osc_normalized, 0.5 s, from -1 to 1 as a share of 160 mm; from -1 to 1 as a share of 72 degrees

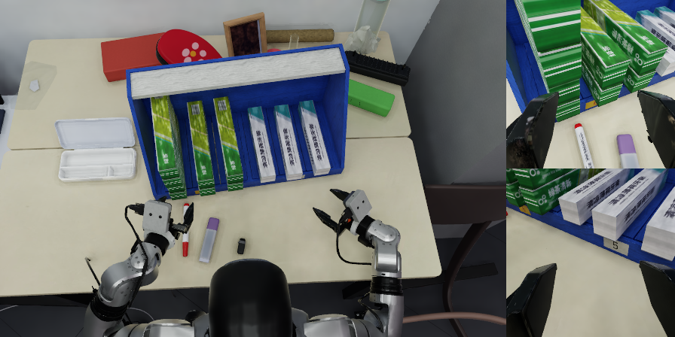R 312 -192 96, 66 69 -30, 71 -70 -7, 63. L 287 151 175, 88 -28 -38, -28 -96 6, 60. Camera -12 6 1035, 40 -3 -91, -3 -100 1

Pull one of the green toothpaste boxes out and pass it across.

[0.017, -0.033, 0.071, 0.015, -0.045, -0.007, -0.53, 0.096, -0.398, -0.045, 0.020, -0.067, 0.129, -0.47]
